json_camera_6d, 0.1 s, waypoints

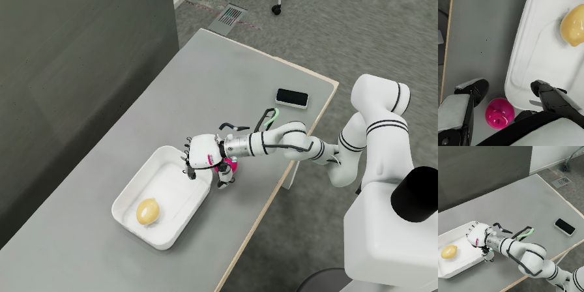R -36 96 1136, -5 56 83, -96 -26 11, 63, tips 37 26 149, 36 115 157, 9 70 85, -9 71 80, -29 73 76. Camera 1143, 0 -53 -85
{"arm": {"position": [-0.036, 0.096, 1.136], "rotation": [-0.275, 0.787, -0.553, -0.960, -0.258, 0.111], "gripper": 0.063, "thumb": [0.037, 0.026, 0.149], "index": [0.036, 0.115, 0.157], "middle": [0.009, 0.070, 0.085], "ring": [-0.009, 0.071, 0.080], "little": [-0.029, 0.073, 0.076]}}

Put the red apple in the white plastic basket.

{"arm": {"position": [-0.026, 0.070, 1.152], "rotation": [-0.241, 0.785, -0.570, -0.970, -0.221, 0.106], "gripper": 0.077, "thumb": [0.037, 0.023, 0.149], "index": [0.036, 0.118, 0.157], "middle": [0.009, 0.070, 0.085], "ring": [-0.009, 0.071, 0.080], "little": [-0.029, 0.073, 0.076]}}
